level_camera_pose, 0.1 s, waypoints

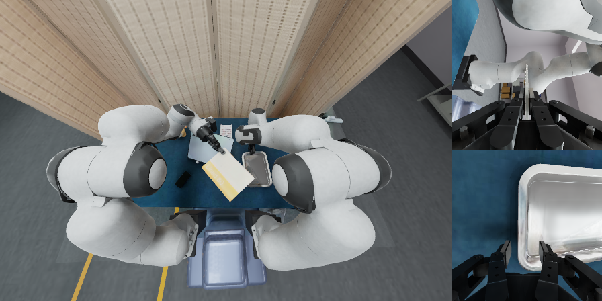R 163 832 339, 2 96 -27, 7 -27 -96, 40. L -27 576 230, 67 0 -74, -1 -100 0, 5. Camera 884, -1 93 38, 100 1 0
R541708335502596473507473404040 L493644307567500426499400500005

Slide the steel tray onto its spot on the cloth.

R541714335502597474507474404030 L493644307567499426499400500000
